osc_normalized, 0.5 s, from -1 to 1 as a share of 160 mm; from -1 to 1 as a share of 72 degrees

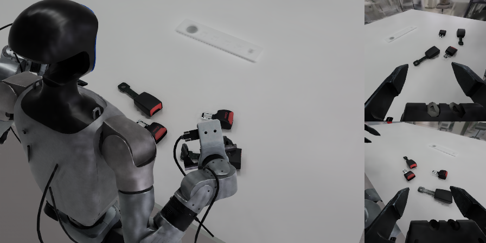R 186 -190 151, 65 60 -46, 69 -73 2, 82. L 217 201 149, 63 -65 -43, -74 -67 -6, 82. Camera -339 -471 954, 53 34 -77, 54 -84 -1

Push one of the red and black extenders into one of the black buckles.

[0.186, 0.695, -0.331, -0.192, 0.113, 0.374, -1.00, 0.368, -0.583, -0.311, 0.207, 0.105, -0.411, -1.00]
